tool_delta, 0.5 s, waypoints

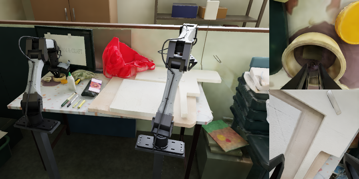R 277 453 1017, -4 98 18, 96 -1 29, 98. L -554 603 1232, -1 100 10, -5 10 -99, 19. Camera 630, 0 50 86, 100 -1 0

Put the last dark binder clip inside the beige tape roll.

R500500500500500500501 L501500501500501500496
